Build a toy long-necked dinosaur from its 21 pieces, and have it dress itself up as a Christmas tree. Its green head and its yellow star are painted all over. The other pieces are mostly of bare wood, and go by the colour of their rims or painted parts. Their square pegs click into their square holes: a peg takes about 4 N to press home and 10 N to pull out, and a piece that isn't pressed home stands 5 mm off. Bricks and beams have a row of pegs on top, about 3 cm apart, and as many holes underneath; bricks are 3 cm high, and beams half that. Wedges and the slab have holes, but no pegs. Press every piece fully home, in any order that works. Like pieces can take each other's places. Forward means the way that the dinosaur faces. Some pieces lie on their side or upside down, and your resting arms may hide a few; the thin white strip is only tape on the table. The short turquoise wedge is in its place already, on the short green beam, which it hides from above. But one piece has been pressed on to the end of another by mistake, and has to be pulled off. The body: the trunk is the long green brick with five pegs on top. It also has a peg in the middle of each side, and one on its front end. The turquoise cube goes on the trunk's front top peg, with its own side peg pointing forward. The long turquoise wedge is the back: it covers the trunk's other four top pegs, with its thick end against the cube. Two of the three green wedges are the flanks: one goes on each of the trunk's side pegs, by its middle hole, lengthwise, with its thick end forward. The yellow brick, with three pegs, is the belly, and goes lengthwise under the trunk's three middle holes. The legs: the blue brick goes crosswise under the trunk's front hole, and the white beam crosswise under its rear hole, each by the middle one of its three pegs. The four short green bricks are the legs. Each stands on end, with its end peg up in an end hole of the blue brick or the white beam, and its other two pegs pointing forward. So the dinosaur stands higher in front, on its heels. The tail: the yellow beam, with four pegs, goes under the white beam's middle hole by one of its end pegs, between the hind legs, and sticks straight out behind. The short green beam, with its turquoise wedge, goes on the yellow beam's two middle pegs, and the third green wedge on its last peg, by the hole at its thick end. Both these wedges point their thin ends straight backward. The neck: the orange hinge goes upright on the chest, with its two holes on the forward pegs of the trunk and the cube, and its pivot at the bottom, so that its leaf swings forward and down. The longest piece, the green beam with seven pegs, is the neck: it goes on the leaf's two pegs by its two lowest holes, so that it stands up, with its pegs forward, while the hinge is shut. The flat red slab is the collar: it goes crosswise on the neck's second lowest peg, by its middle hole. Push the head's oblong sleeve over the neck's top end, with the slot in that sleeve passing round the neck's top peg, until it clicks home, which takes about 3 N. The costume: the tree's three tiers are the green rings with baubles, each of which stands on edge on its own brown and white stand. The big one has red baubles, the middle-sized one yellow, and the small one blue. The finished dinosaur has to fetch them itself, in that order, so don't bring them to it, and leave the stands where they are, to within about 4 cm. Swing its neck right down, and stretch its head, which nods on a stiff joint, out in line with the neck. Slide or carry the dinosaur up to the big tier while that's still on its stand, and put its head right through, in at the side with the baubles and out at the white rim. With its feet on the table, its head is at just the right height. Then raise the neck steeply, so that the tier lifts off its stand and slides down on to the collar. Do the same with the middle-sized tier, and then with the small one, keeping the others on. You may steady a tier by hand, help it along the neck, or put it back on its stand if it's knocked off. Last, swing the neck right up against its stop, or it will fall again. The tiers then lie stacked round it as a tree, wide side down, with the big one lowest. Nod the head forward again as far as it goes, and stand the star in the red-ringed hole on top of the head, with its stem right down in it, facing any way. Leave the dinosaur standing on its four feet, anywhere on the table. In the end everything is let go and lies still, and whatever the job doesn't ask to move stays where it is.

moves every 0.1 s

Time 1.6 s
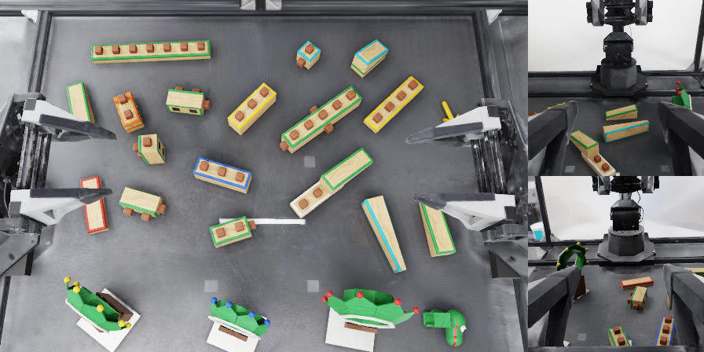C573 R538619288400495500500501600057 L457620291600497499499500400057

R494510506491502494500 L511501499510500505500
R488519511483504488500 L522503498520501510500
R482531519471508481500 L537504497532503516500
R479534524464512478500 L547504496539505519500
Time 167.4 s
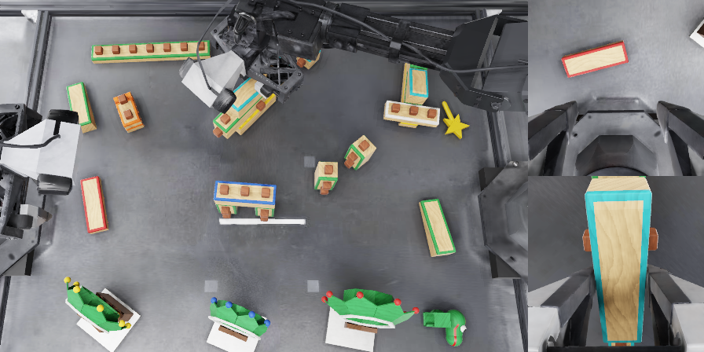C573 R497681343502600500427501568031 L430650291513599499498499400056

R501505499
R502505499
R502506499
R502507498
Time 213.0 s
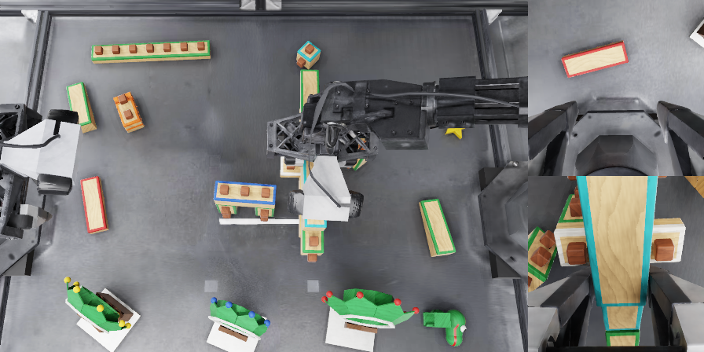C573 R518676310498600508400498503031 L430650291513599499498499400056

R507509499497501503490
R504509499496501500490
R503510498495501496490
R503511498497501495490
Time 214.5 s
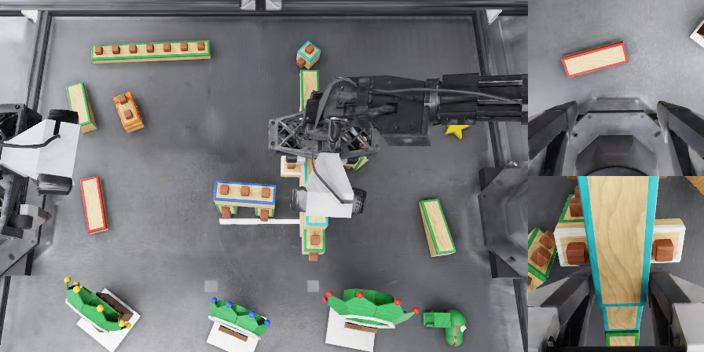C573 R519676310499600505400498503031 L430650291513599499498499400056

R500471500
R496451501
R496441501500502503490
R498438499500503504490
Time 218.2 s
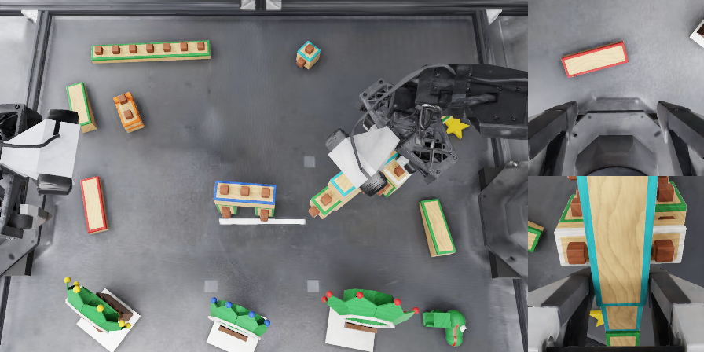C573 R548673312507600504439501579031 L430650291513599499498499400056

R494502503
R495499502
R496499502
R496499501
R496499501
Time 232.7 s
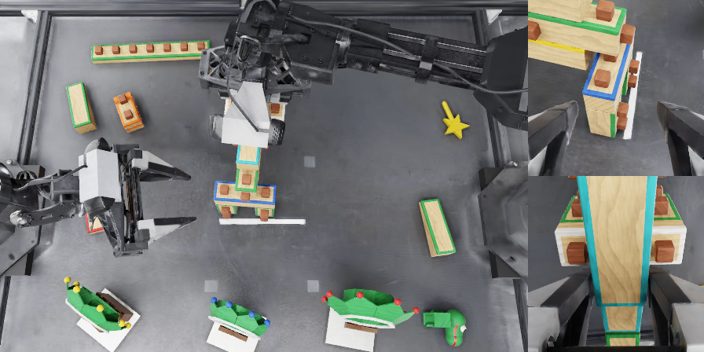C573 R496667331500600508401499510031 L473667293588546513515500401057

R500504497
R499504497
R500504497
R500504497
R499503497
R499503497
R499502497
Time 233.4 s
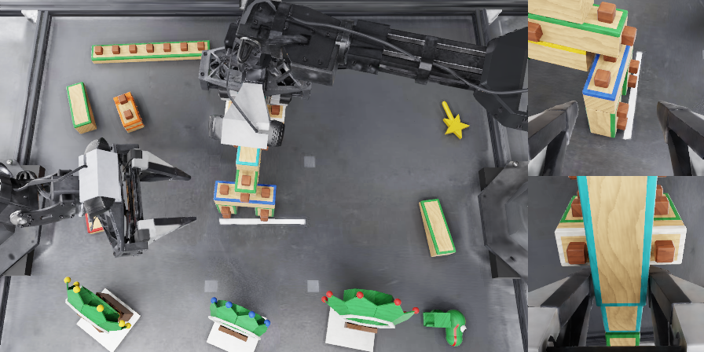C573 R496668331500600508401499511031 L473667293588546513515500401057

R500502499
R500502499
R500502500
hold
R499500499
R498499497
R498500498
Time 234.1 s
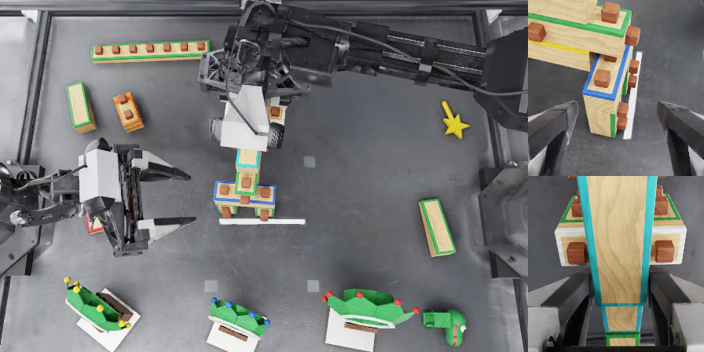C573 R496668330501600508401500511031 L473667293588546513515500401057

R497502499
R497503500
R497504501
R498504501
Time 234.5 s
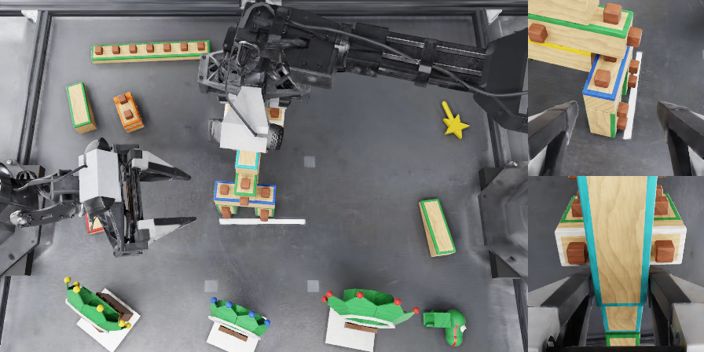C573 R496668330500600508401499511031 L473667293588546513515500401057

R498503501
R499503501
R499503501
R499503501
R499502500
hold
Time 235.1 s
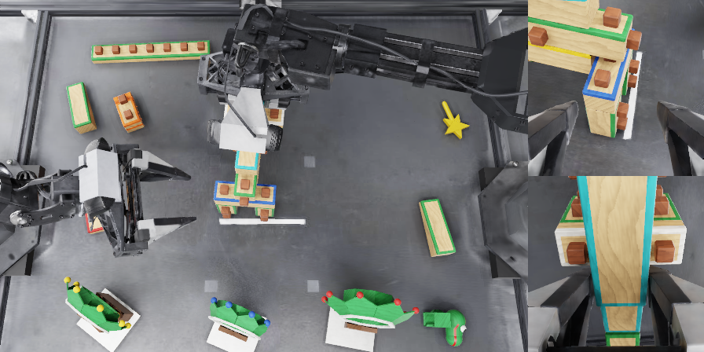C573 R496669330501600508401500511031 L473667293588546513515500401057

hold
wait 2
R499496500
R498493500
R498495500
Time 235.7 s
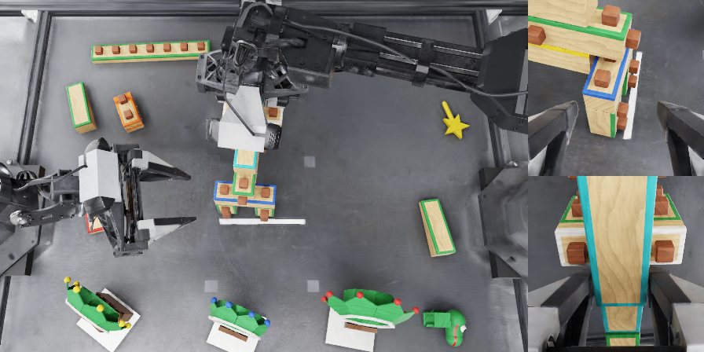C573 R495667330500600508401499511031 L473667293588546513515500401057

R499499500
R500502500
R500502499
R500502499
R501502499
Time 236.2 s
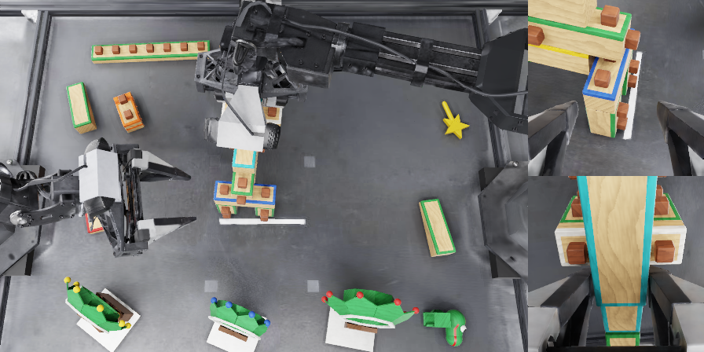C573 R495667330500600508401499511031 L473667293588546513515500401057

R501502499
hold
R501502499
R501502499
hold
R502502500
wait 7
R500500500
R500500501
R500501501
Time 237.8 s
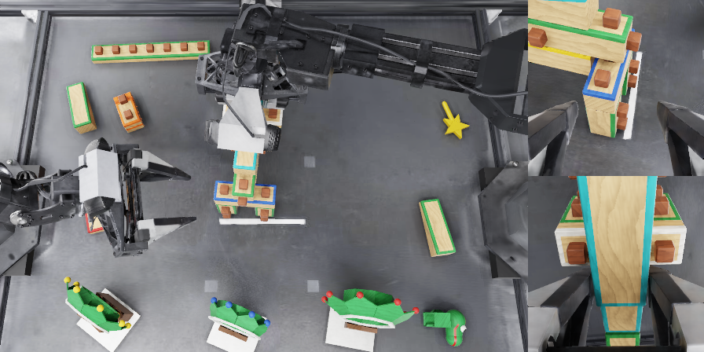C573 R495668330500600508401500510031 L473667293588546513515500401057

R500502501
R501503500
R500503501
R500503501
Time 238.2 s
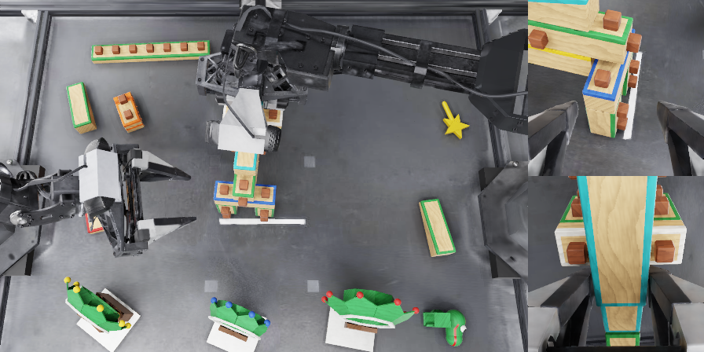C573 R495669330500600508401500510031 L473667293588546513515500401057

R500503501
R500502501
hold
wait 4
R500503501
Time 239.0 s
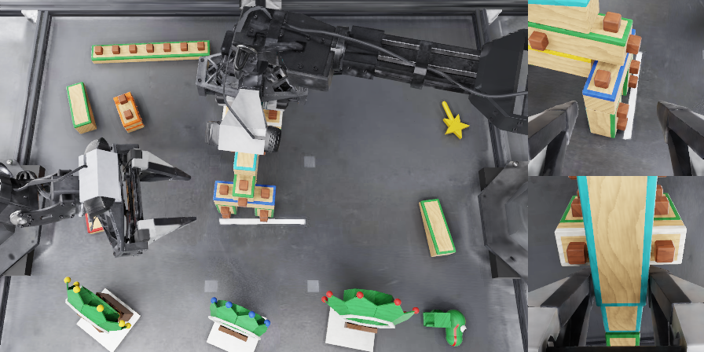C573 R495669330500600508401499510031 L473667293588546513515500401057

R500504501
R501504501
R501503500
hold
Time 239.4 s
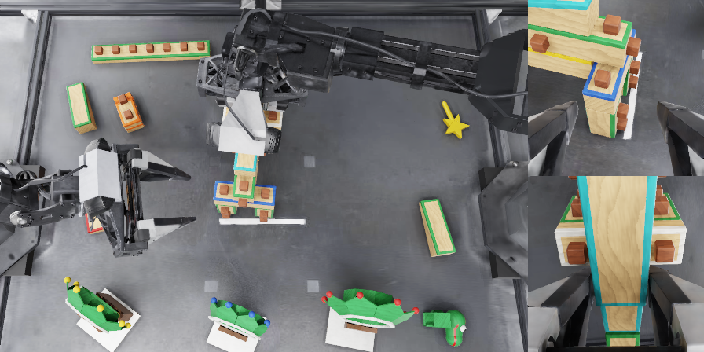C573 R495670330500600508401499510031 L473667293588546513515500401057

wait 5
R500505503496500501490 L495502507507505506500
R501510507492500501490 L489504515513510512500
R502514509490500500490 L475508528521515520500
R502513511489500500490 L465508536526519524500
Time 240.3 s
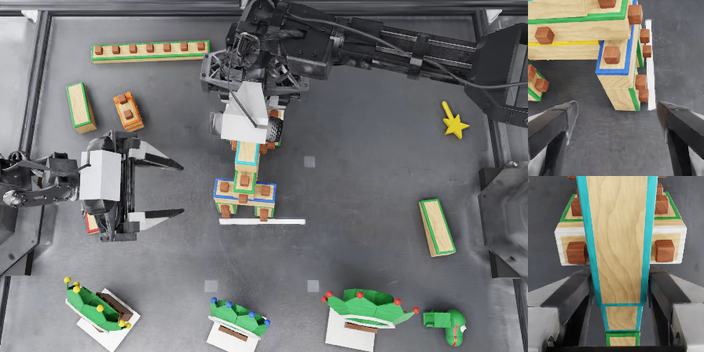C573 R496674332499600499401499512031 L467669299581558510498520402057

R500511510490499501490 L454509538527520527500
R499510508490499501490 L447511539526520529500
R499505504494498501490 L446513542524521532500
R499502501497498500490 L448514545521521534500
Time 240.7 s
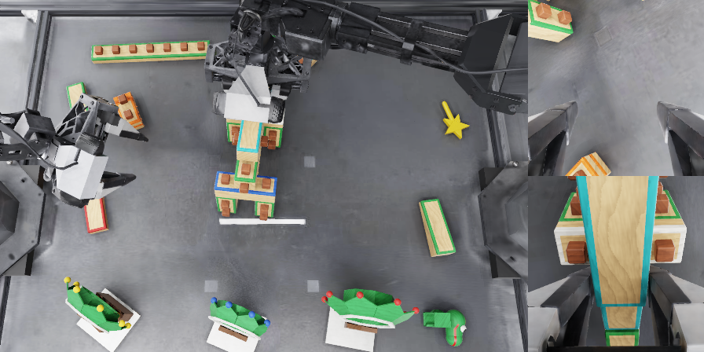C573 R497676334498599490401499512031 L449674313559580514459544420057

R499502499 L450514549516521535500
R499502499 L452514551511522536500
R499502499 L452515551504523535500
R498502499 L452514550499524533500
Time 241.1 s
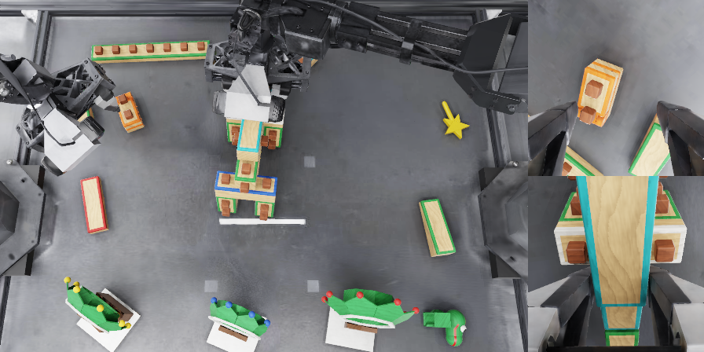C573 R497676334498599490401500511031 L433679331525596514421528446057

R499502499 L454512543494521527500
R499502499 L457510536491519522500
R500502500 L466507525491514515500
L473505517492509510500
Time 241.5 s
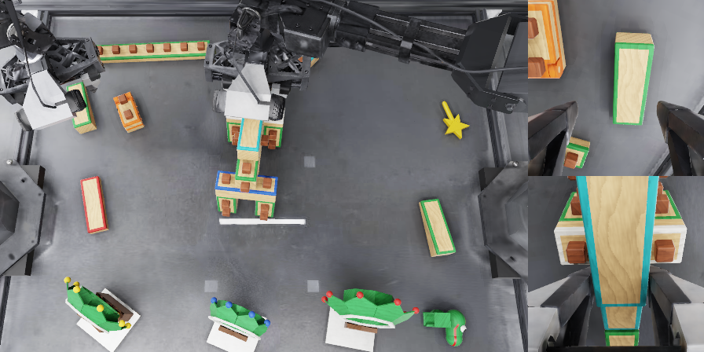C573 R497676334499599489401500511031 L419683342502600503406503466057

L486502508495504505500
L493500504497501502500
L498499501
hold
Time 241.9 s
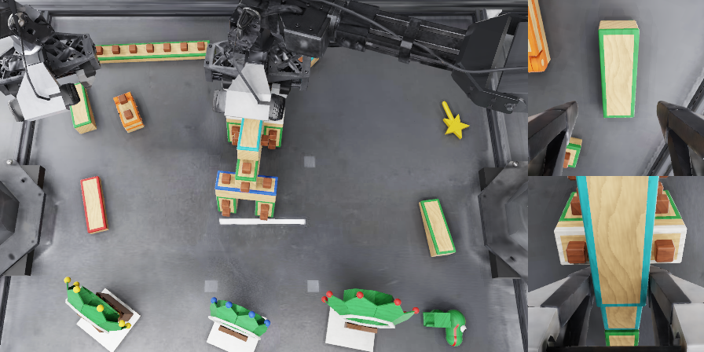C573 R497676334499599489401500511031 L417683344499600500405499469057

hold
hold
hold
hold
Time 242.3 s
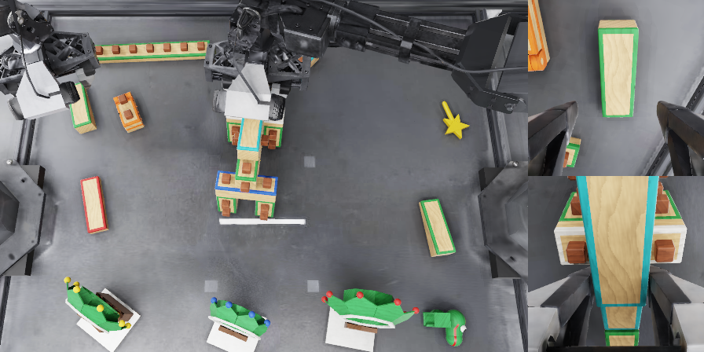C573 R497676334499599489401500511031 L417683344499600499405499468057

R499502499
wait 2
L500512500
L500522500501500500500
L499530499
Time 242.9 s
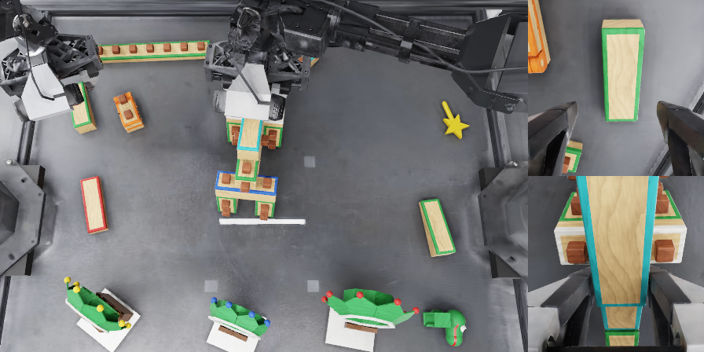C573 R497676334499599489401500511031 L417687345500600500405500468057

L497532497502500501500
L497530496
L497528496
L498518495500501501490
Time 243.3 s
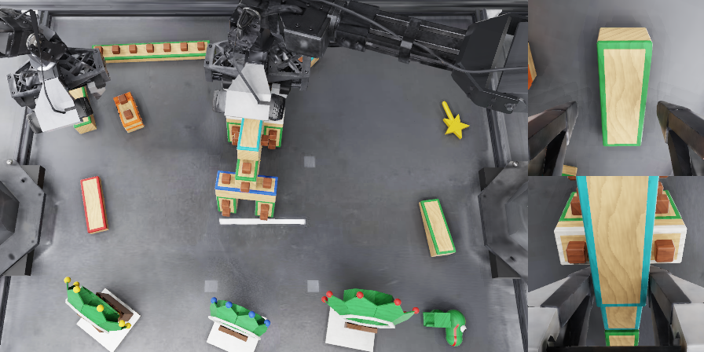C573 R497676334499599489401500511031 L417696346500600502405500468055

L498509495500500501490
L498504494499500501494
L498503494
L499503494
L499502494
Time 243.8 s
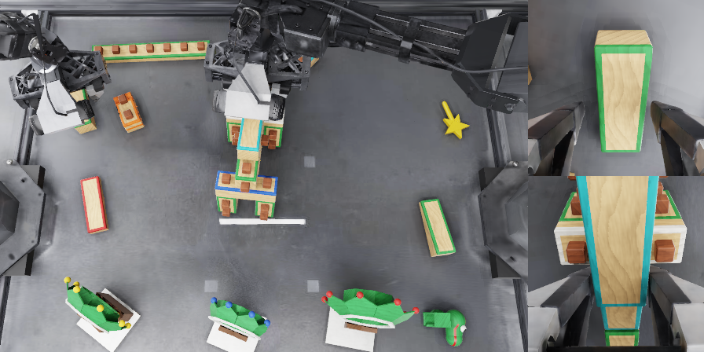C573 R497676334499599489401500511031 L417698345499600502405500468047

L499502495500501500492
L499501497500500500492
L500500499
hold
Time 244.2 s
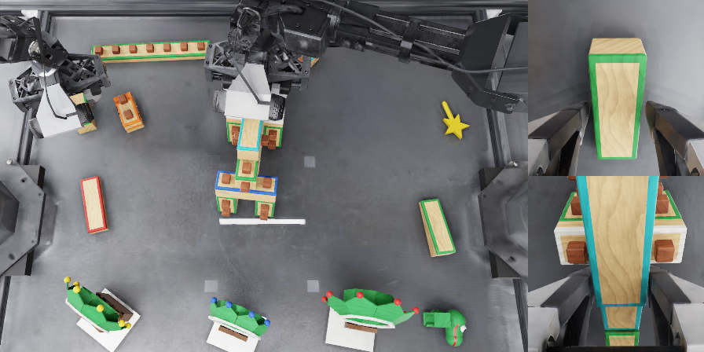C573 R497676334499599489401500511031 L416698344499600501405499468040

hold
hold
L500500500500500500460
L501499500500500500460
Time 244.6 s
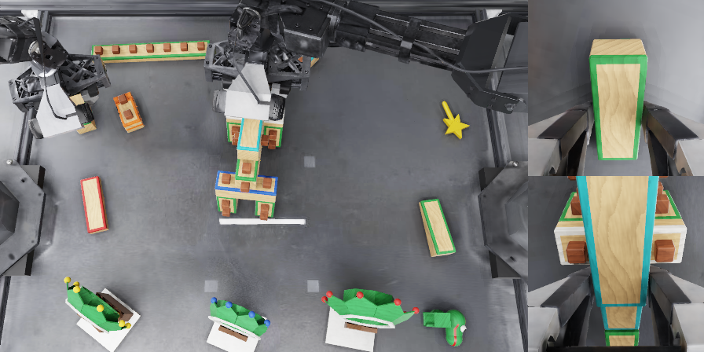C573 R497676334499599489401500511031 L416698344499600501405499468031

L501499500500500500470
L500500501500500500470
R500502499 L500500501500500500470
L502487503503500498490
L505474506506500497490
L518461516516498490490
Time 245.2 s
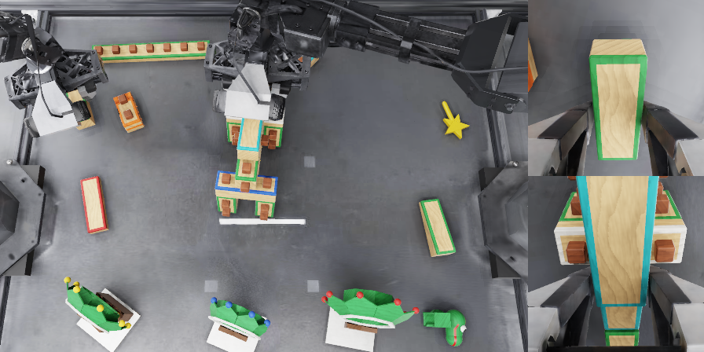C573 R497676334499599489401500511031 L418693345502600507406504467031

L530453524525497484490
L535449525528498480490
R499502499 L533449520526499480490
L527459516522499483490
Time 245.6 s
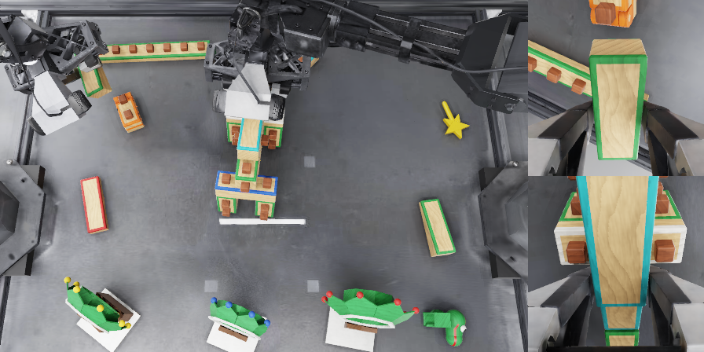C573 R497676334499599489401500511031 L429676353523590537411535470031

L524468516519500485490
L529480519520505486490
L535488522522509486490
L544494511520516484490
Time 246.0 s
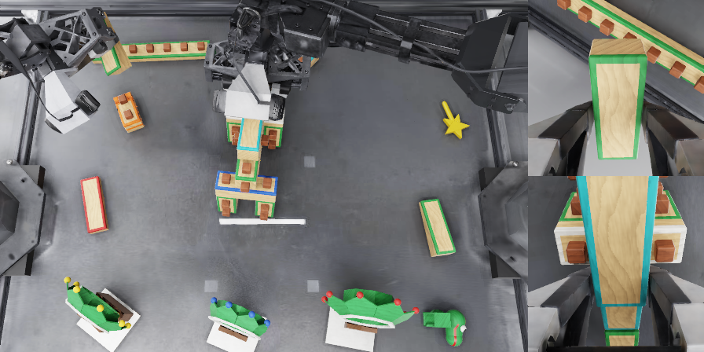C573 R497676334499599489401500511031 L439668359542572555419557486031

L551499499516521483490
L555502478508526480490
L556505461502530479490
L550507442496535481490
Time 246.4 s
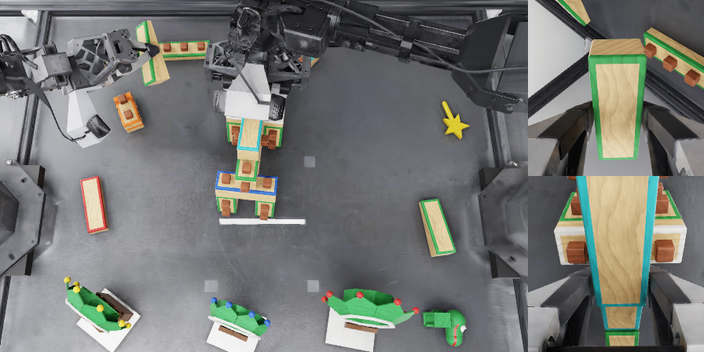C573 R497676334499599489401500511031 L457669351572553544436575514031

L543508432491535482490
L533507432485531483490
L527506434482528484490
L526505449479521481490
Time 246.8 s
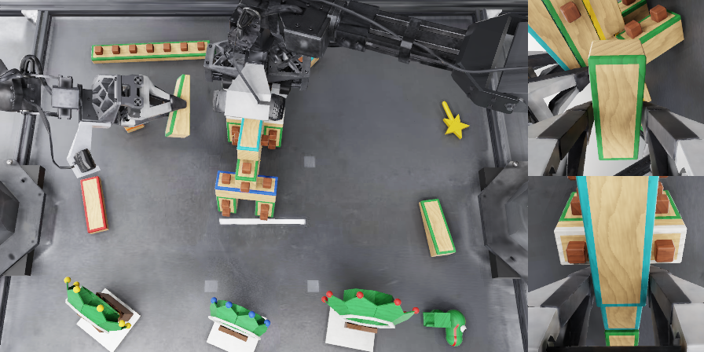C573 R497676334499599489401500511031 L468671329591540506460589519031

L527504462476515479490
L524502477474508476490
L522499487474504475490
L515497495480501479490
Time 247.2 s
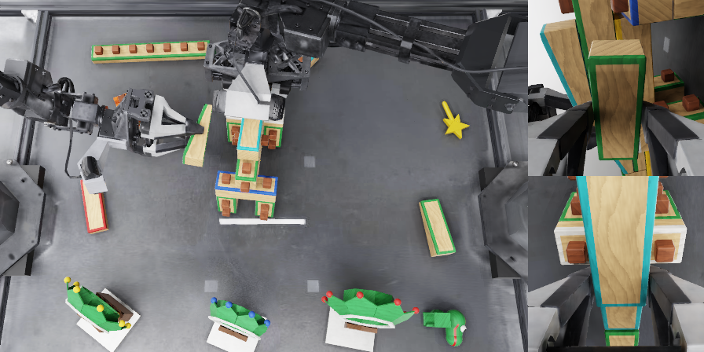C573 R497676334499599489401500511031 L476673319598514487485599493031

L509498499486499483490
L504498502493499490490
L502498502497499495490
R500502499 L501498502
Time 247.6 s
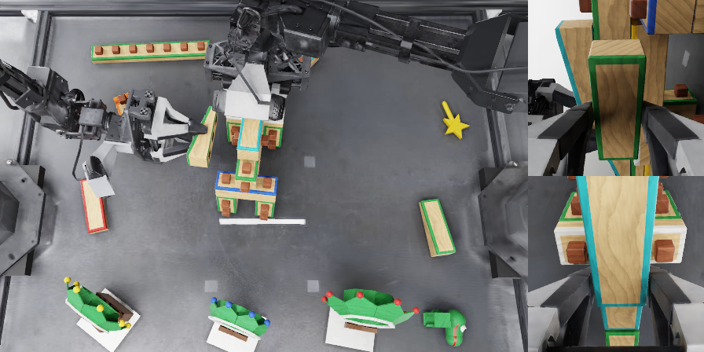C573 R497676334499599489401500511031 L477673319599503487495599484031

L501498502
L501498501
L501498501
hold
hold
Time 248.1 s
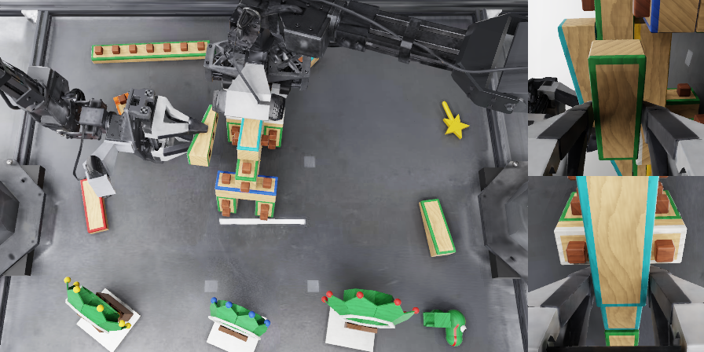C573 R497676334499599489401500511031 L477672319599502488496599484031

hold
hold
L506498500499499500490
L510496500498498499490
L509497500
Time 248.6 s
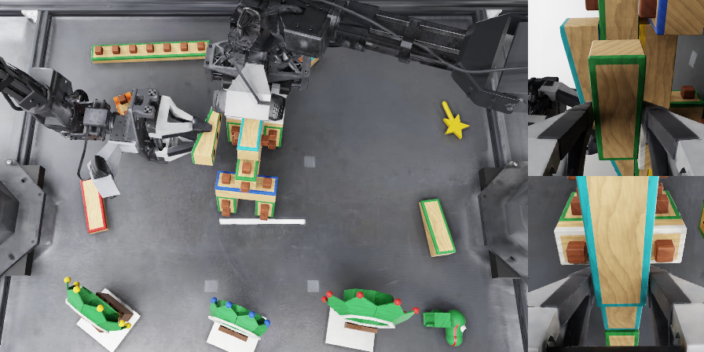C573 R497676334499599489401500511031 L479672319599501489497598482031

L509498500
L509500501
L509500500
L507501499
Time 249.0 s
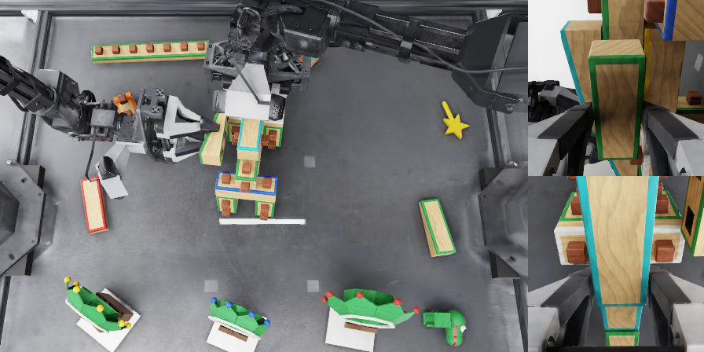C573 R497676334499599489401500511031 L482671319599500489498598482031

L506503499
L506503499
L507504499
L505502499
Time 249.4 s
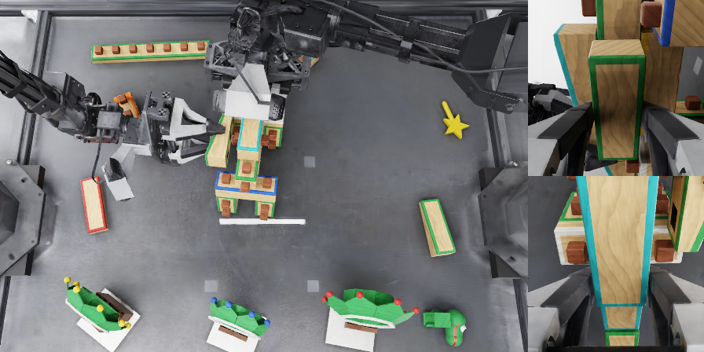C573 R497676334499599489401500511031 L484672318599500489498598482031

R499502499 L503501500
hold
hold
hold
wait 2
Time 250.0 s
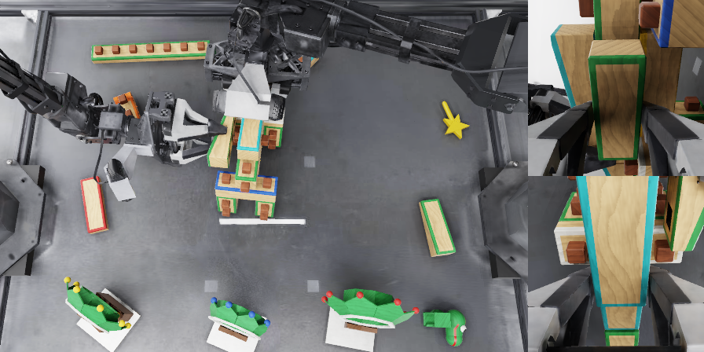C573 R497676334499599489401500511031 L485672319599501489497598482031

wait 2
L500500500
L501500500
L502500499
L502500499
L502501500
L502501500
